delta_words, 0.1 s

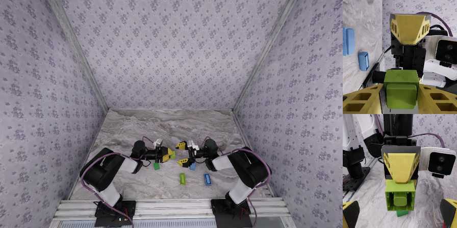R 55 718 352, -100 3 -6, -5 6 100, 81. L 17 724 351, 100 6 4, 5 -100 8, 31. Camera 875, 2 73 68, 100 -3 0

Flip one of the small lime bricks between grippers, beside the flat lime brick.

R left 12 up 10 away 3 tipaway 2 cw 1 tipleft 1 open 1 L right 1 up 14 near 1 tipaway 3 tipright 2 close 11
